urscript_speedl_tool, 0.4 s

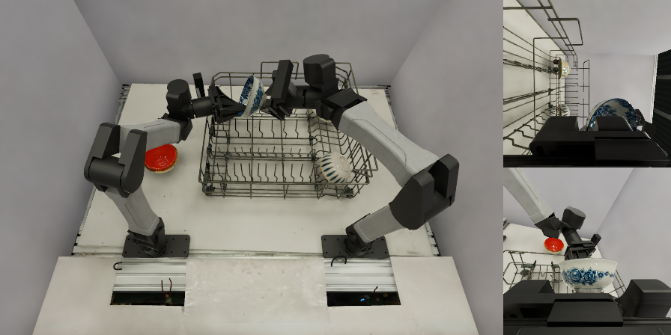R 43 587 537, -84 39 39, 23 -39 89, 44. L -21 621 541, 96 3 28, 2 -100 3, 3. Camera 858, 0 87 49, 100 0 0

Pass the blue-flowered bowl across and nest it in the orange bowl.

speedl(in_tool([-0.001, -0.001, -0.003, 0.00, 0.00, -0.01]), a=5) # right
rq_move(48) # right
speedl(in_tool([0.000, -0.001, 0.000, 0.00, 0.00, 0.00]), a=5) # left
rq_move(255) # left
